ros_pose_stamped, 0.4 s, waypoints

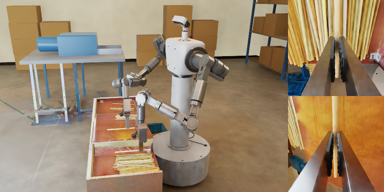R 497 192 117, 11 54 -84, -18 -82 -55, 4. L 498 452 97, 1 0 -100, -19 -98 0, 4. Camera 953 1733 922, -33 -88 -34, -94 35 0
right_pose: {position: {x: 0.4973, y: 0.1922, z: 0.1172}, orientation: {x: -0.952, y: 0.103, z: -0.028, w: 0.285}}
right_gripper: {position: 0.0042}
left_pose: {position: {x: 0.4977, y: 0.4521, z: 0.0969}, orientation: {x: -0.995, y: 0.098, z: -0.004, w: 0.001}}
left_gripper: {position: 0.0044}

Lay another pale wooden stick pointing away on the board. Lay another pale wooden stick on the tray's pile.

right_pose: {position: {x: 0.5037, y: 0.2125, z: 0.0984}, orientation: {x: -0.951, y: 0.106, z: -0.025, w: 0.289}}
right_gripper: {position: 0.0000}
left_pose: {position: {x: 0.4968, y: 0.4587, z: 0.0508}, orientation: {x: -0.995, y: 0.098, z: -0.003, w: -0.001}}
left_gripper: {position: 0.0000}
